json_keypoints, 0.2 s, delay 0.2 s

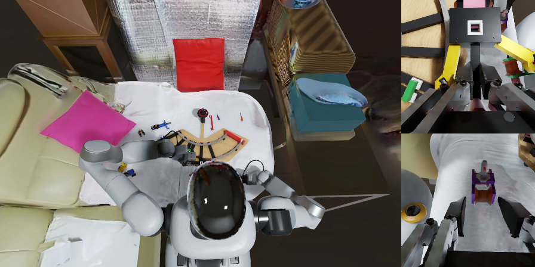R 296 -96 20, 9 91 -41, 99 -3 16, 45. L 374 71 144, 0 -50 -87, -100 1 0, 12. Camera -80 34 1396, 47 -1 -88, -2 -100 -1
{"right": {"points": [285.0, -204.7, 69.6, 264.3, -95.2, 14.6, 327.9, -96.9, 25.2]}, "left": {"points": [373.7, 130.9, 248.4, 357.8, 71.1, 144.4, 389.8, 70.9, 144.5]}}

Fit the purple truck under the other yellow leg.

{"right": {"points": [287.2, -195.5, 64.6, 268.8, -85.9, 10.1, 329.1, -87.9, 19.9]}, "left": {"points": [373.7, 131.2, 248.2, 363.8, 71.3, 144.3, 383.8, 71.2, 144.3]}}
